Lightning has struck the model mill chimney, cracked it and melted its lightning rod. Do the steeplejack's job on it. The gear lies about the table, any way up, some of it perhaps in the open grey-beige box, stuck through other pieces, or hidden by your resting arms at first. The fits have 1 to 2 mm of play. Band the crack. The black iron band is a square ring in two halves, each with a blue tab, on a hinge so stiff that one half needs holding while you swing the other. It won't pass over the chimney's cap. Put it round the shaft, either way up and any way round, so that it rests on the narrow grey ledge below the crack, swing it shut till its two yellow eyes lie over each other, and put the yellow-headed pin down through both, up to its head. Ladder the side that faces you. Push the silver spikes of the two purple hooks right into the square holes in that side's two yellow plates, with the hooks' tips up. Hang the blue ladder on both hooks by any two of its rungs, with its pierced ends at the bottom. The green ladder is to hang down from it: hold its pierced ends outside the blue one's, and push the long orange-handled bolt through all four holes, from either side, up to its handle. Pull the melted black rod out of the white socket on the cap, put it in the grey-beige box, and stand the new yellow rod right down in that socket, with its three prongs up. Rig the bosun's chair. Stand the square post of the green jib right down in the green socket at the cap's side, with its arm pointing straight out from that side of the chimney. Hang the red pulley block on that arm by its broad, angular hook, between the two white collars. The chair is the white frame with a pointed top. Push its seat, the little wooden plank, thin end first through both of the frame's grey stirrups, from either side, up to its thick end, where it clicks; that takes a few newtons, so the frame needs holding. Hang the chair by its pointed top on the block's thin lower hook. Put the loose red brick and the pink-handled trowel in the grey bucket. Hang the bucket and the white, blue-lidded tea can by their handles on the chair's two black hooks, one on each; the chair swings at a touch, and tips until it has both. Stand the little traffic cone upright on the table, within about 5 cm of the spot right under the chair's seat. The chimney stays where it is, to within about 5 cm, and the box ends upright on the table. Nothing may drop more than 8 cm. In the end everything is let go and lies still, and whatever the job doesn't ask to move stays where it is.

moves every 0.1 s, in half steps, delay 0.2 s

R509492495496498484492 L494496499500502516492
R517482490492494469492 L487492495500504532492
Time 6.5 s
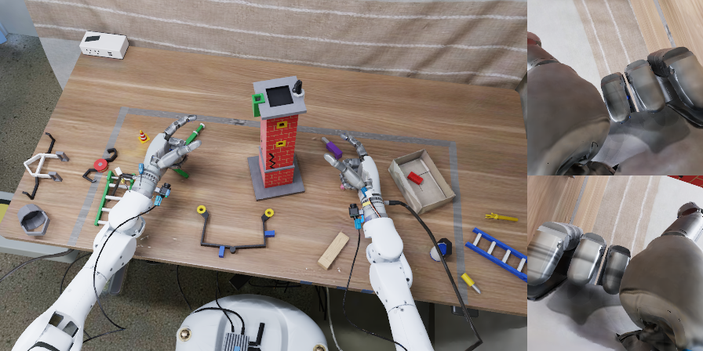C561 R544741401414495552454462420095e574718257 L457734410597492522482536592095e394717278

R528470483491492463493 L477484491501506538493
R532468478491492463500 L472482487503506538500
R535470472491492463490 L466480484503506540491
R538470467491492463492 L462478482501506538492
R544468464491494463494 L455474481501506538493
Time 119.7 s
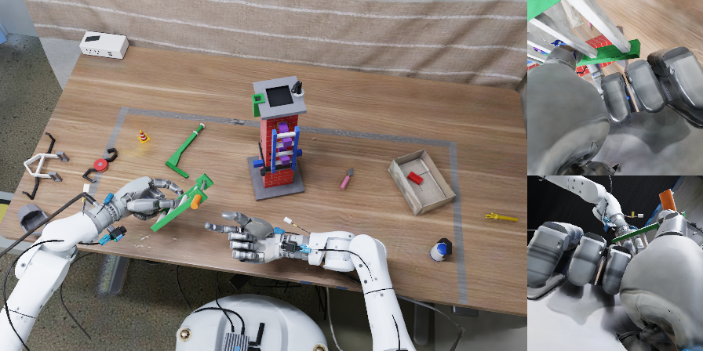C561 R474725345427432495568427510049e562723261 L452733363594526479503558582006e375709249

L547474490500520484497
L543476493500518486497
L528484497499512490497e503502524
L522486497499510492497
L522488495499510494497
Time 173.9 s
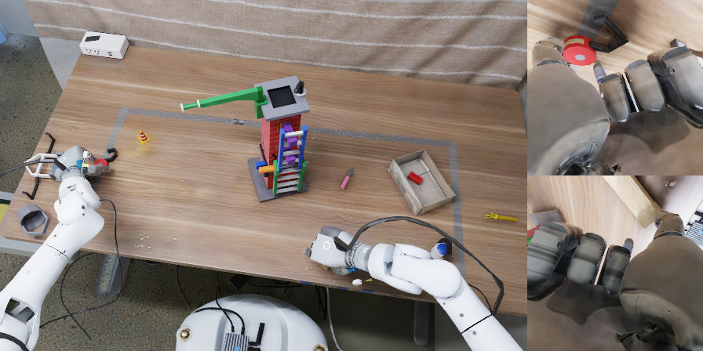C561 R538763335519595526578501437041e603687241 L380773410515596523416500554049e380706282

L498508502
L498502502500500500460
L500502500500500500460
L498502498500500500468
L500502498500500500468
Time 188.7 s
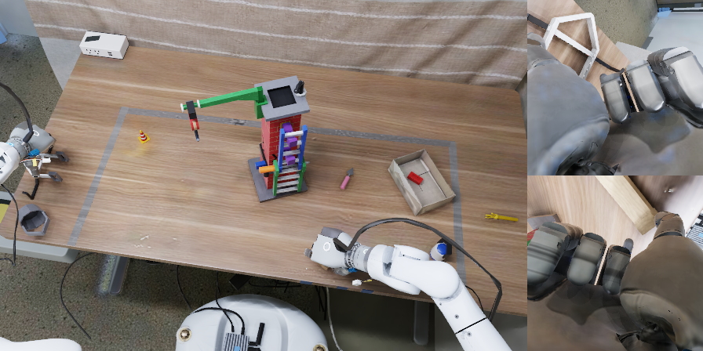C561 R539768336520595526578501437041e600693240 L340764408443582505508500600085e370683294

R499508506 L500512502
R498512504 L500514502
R498514502 L500518502
R498514502 L500516502
R498512504 L500514502
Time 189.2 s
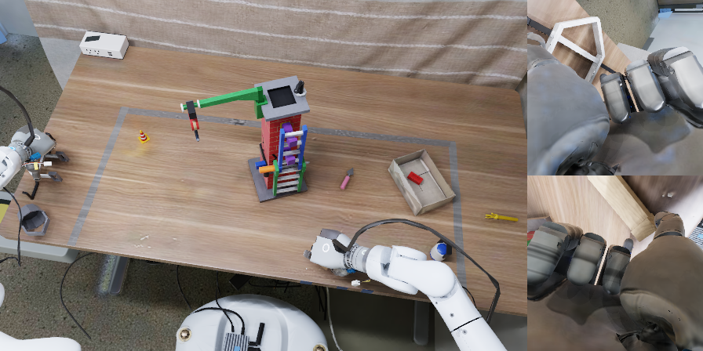C561 R539772337519595525578501437041e599695241 L339768409443582505508500600085e372684296

R498510502 L502512502
R496506502 L502510502
R498502502500498500460 L504506502500502500460
R498502502500500500460 L504502500500502500460
R498500500500500500476 L504502502500500498460
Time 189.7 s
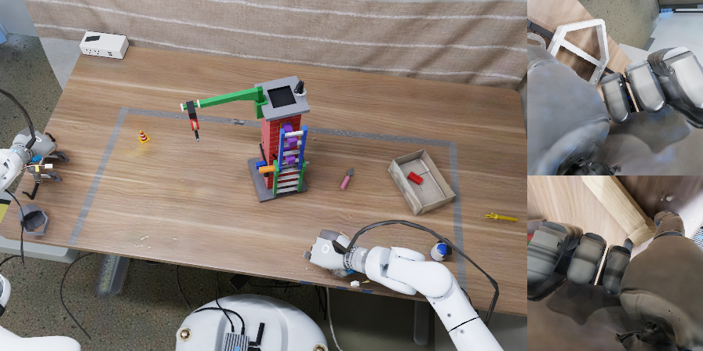C561 R539774337519595525578501438027e598696242 L338770409443582505508500600069e374685297

R498500500500500500476 L502502500500500498460
R498500500500500500476 L504502500500500500460
L506502501
L502502500
hold
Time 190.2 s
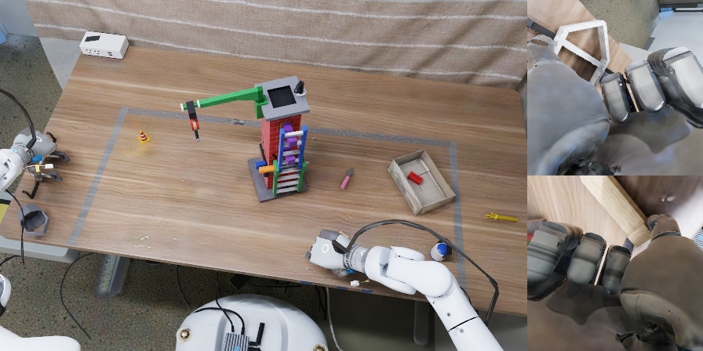C561 R539774337519595525578501438027e598696242 L339770409443582505509500600068e374685297

hold
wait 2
R498474498502500502490 L502476500
R498448498 L502452500
R488440497513496505490 L524448495507506495490
R473446497521494508490 L551460488511512493490
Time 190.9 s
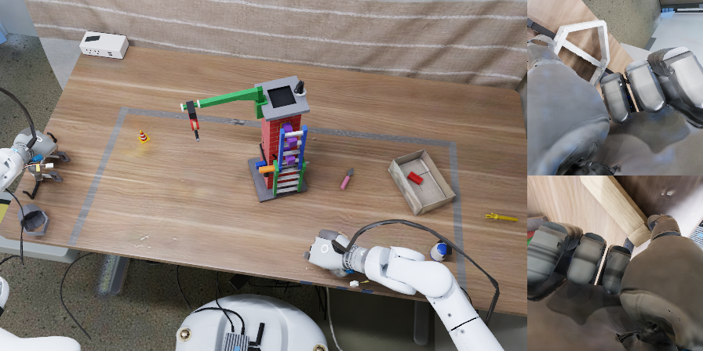C561 R538770336518595525578502438027e599695240 L340767408444583504508501600068e372684295

R464456482520494512490 L562478476509514493490
R455462475518496512490 L563480474505516495490
R446468470517496510490 L561474474506516497490
R436470467517494510490 L564470476506516497490
R459482477509496507490 L538482483502512500490
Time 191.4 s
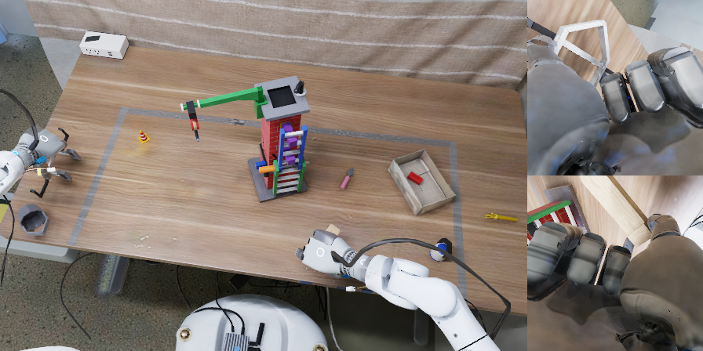C561 R528758334509590543580519443027e600692231 L354759404451585516519493598068e364680283

R459482479509498507490 L538484483502512500490e493500477
R449478480513498507490 L552474480502514500490e490498471
R430474468513496510490 L564468476502516498490
R455484477507498507490 L539480485502510500490
R453486475507498505490 L539480485502510500490
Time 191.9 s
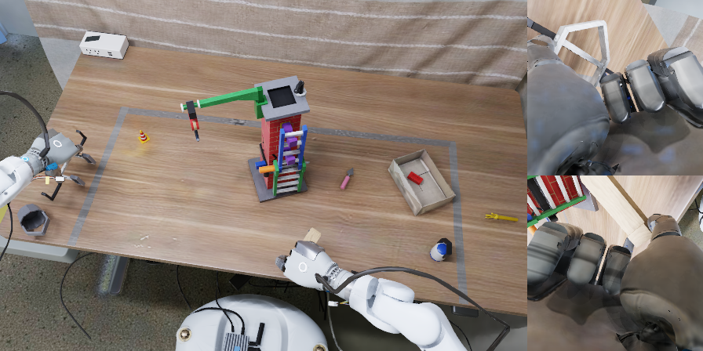C561 R517754329503586552580529448027e597695224 L366755399454586522529491595068e361678277

R445484478511496505490 L552474478502512500490e497508474
R427480466511494511490 L564468476502516500490e497516472
R455486477507498507490 L541478485502508498490
R453488477507498507490 L539476487502508498490
R445486478511498505490 L552474480502510498490
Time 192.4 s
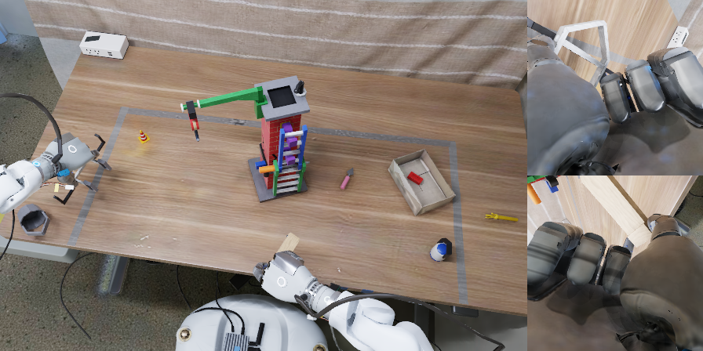C561 R504750324497581559580537453027e593698218 L378750394457586527539491592068e360678271

R428482468511496509490 L563470474502514498490e503528475
R451486478507496507490 L538480483502510498490e508540483
R451486478505496507490 L541476487503506492490
R443484481511498507490 L550468484505506491490
R426480473511496511490 L565468474505508489490
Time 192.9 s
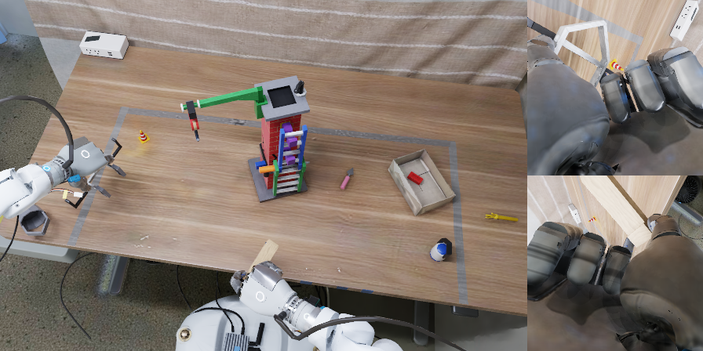C561 R492747319493576565579544458027e589702214 L390746388462587530546490588068e360681267

R451488480505496507490 L538480483501506494490
R451488482507496507490 L536480484503504490490
R442482485513498507490 L550476478504502483490e507530475
R427480477511496511490 L563472470504504479490e511534471
R452486484507496507490 L540480483503502488490
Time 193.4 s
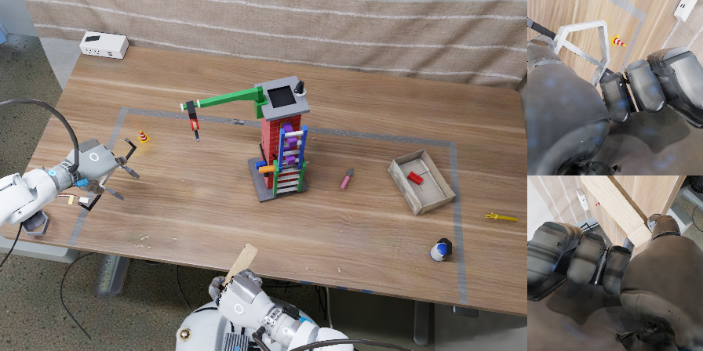C561 R479744315488569572578551464027e583707211 L402740383471590534549484586068e360684262

R452486490509498507490 L538478483503502490490
R442484491515498506490 L551476476502502484490
R425480483513494510490e464526502 L563472470502504480490
R452488490507496507490e481516506 L536482484503502488490
R456486499511496509490 L536482484503502490490
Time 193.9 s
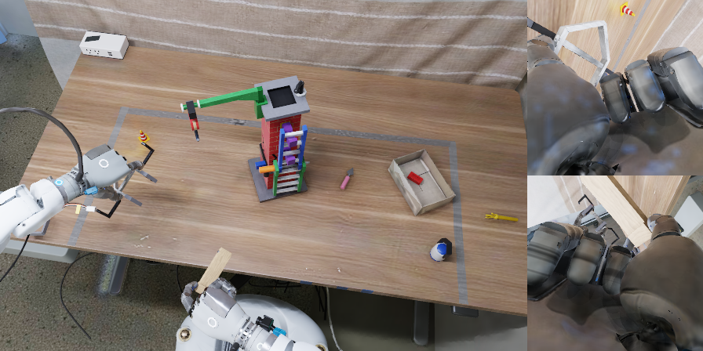C561 R462739310481559579575560473027e574713208 L417735376487593535548475584068e362690256

R446480506517496510490 L550476478502504486490
R434478504520494512490 L563474470502506482490
R458486505511496509490 L536482484501504490490
R474486519511496509490 L538482481501504490490
R478478537519496510490 L551478474500506486490
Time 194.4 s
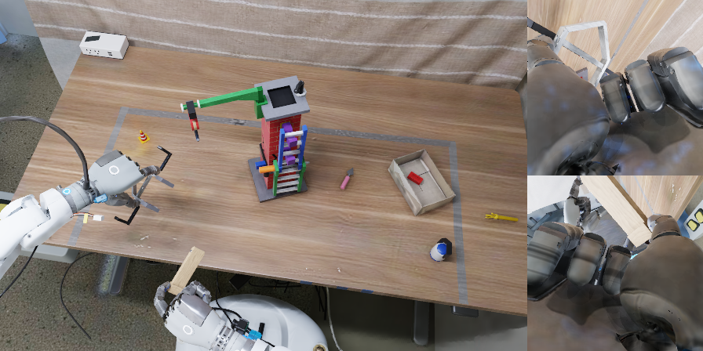C561 R451735311475548584571568483027e567718210 L427731371498593536548469582068e364694252

R477476547523496509490 L563476468500506484490
R488488532515496506490 L538484481501504490490
R498496516 L540486479501506490490
R501500506 L553480471498508486490
L562478466498508486490
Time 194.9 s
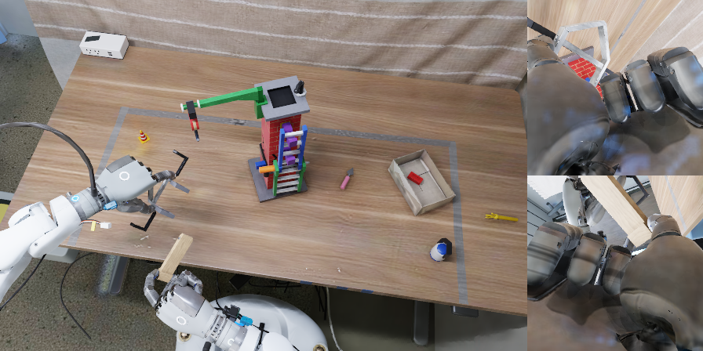C561 R446731317469535588567574494027e562722216 L438727365509593536548464580068e365696250

L540486479499506492490
L532490482499506494490
L530490484499506494490
L532488484499506494490
L527488489501504494490
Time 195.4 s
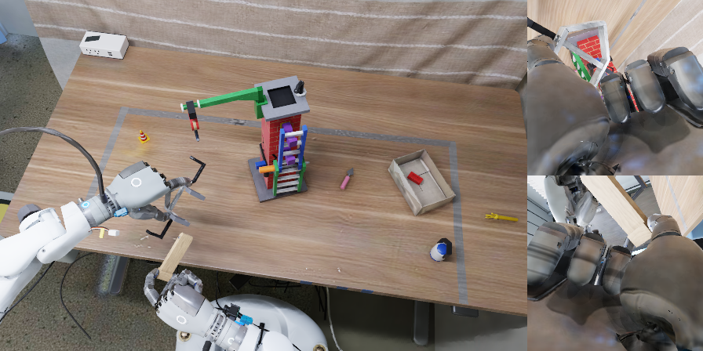C561 R446731317468535588567574495027e562722216 L449724359519592533550461578068e366698249

L521488491
L515490494500502496490
L513494494
L513496494500502498490
L513494494502504498490
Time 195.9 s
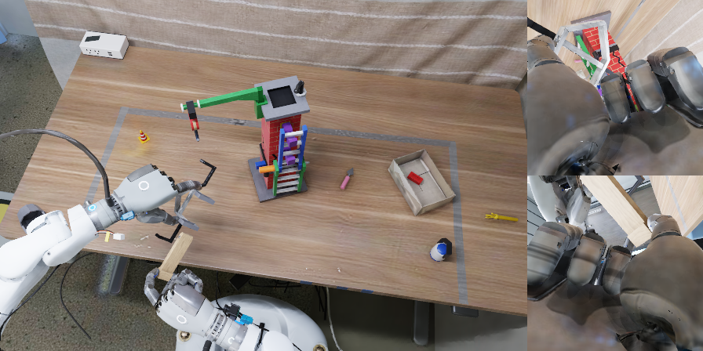C561 R446731318468535588567574495027e562722216 L454722356524592532550460577068e367699249

L513492494
L508494497
L504496500
hold
hold
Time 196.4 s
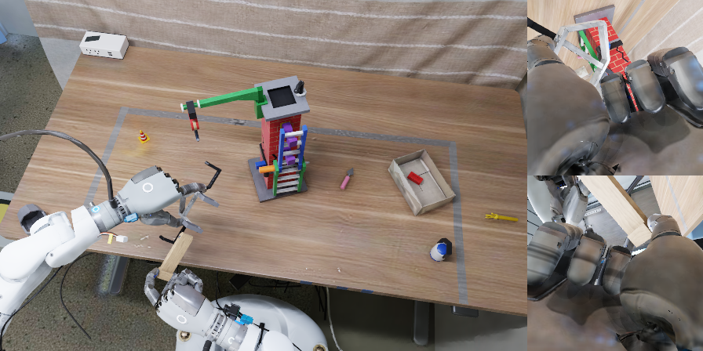C561 R446731318468535588567574495027e562722216 L457721354526591532551459575068e367699249

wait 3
R505496507500502502507
R510490515503502506500
R509492511
R505498505
R505496507
R510492513
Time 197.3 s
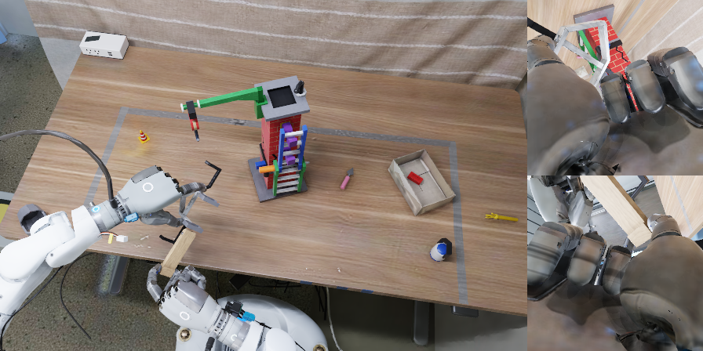C561 R447730319468533589565576495027e562722217 L457721354526591532551459575068e367699249

R509492511
R507494509
R507494509
R509492511
R510492513
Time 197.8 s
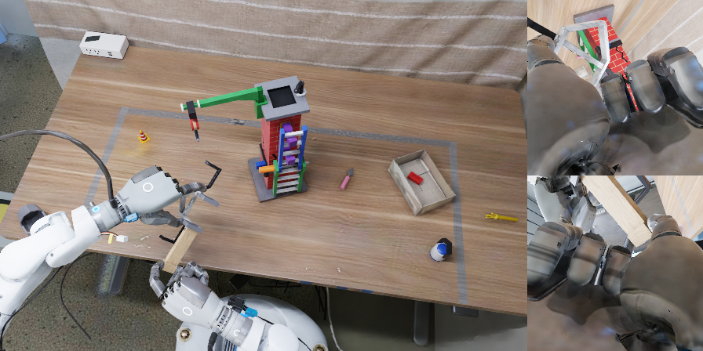C561 R449729321468533589565576495027e563722218 L457721354526591532551459575068e367699249

R510492513
R509494509
R507494509
R505496505
R502498504
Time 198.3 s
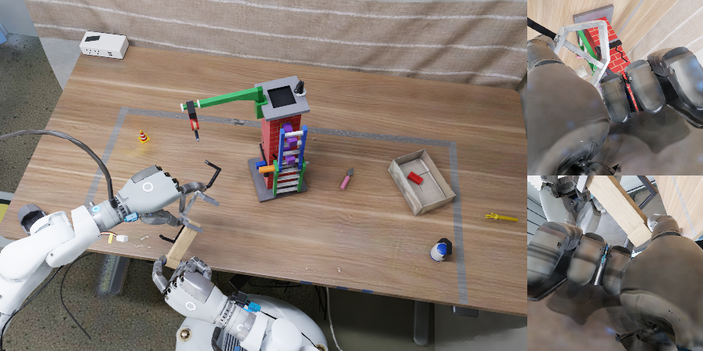C561 R450728323468533589565576495027e564722219 L457721354526591532551459575068e367699249

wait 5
R507496505500500500505
R510492513
R512492517
R510492515
R510492513
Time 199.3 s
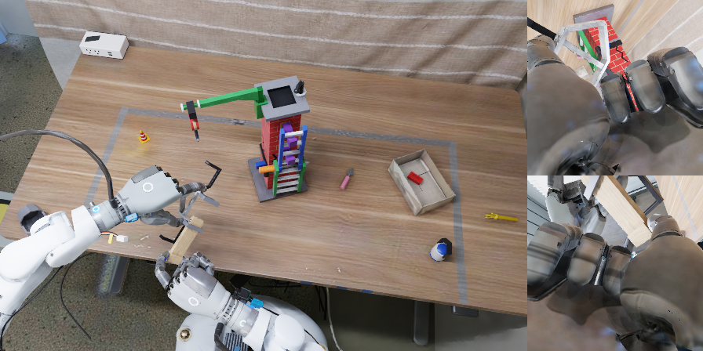C561 R452726326468533589565576495027e565722221 L457721354526591532551459575068e367699249

R510492515
R510494515
R510494515
R510492513
R510492515
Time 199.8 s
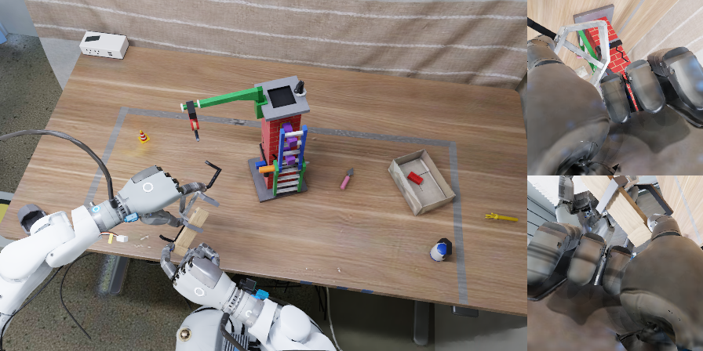C561 R455724330468533589565576495027e566722223 L457721354526591532551459575068e367699249

R510492515502498500500
R512494515
R512494515
R510494515
R508494513
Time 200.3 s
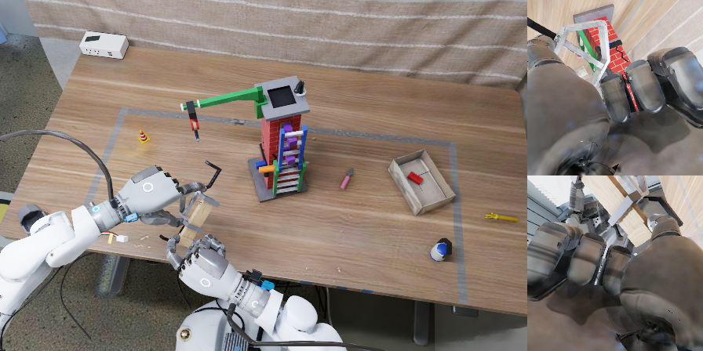C561 R458721334468532589564576495027e568722226 L457721354526591532551459575068e367699249

R507496509
R507494509
R507494509
R507494511
R507494511
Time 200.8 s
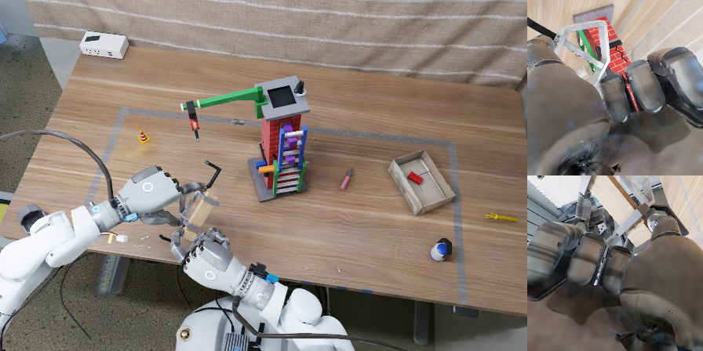C561 R460720336468532589565576496027e569722228 L457721354526591532551459575068e367699249

R505498505
R504498503
R502498504
R502500504
R502500504
R502498504
R502498504
R502500504
R502500504
R502498504
R502498504
R502500504
hold
R502500504502500500521
R502500502500500500521
